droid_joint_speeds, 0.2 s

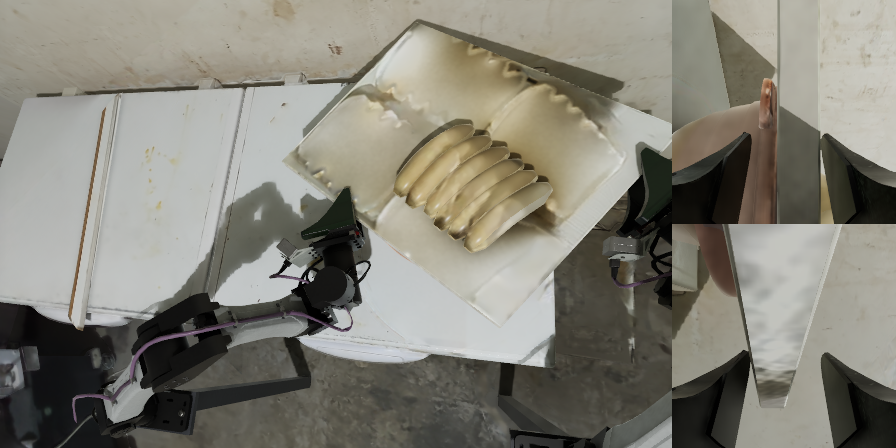R joints -30 131 51 84 -73 -89, 469 -491 190, 73 69 2, -5 2 100, 58. L joints -59 145 84 62 -74 -89, 417 -6 174, 97 25 0, 0 -1 100, 57. Camera 147 -196 928, 28 26 -93, 8 -97 -24

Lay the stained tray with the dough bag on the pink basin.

[-0.21, 0.01, 0.01, 0.02, -0.20, 0.01, 0.35, -0.12, -0.17, -0.46, 0.32, -0.11, 0.01, 0.34]
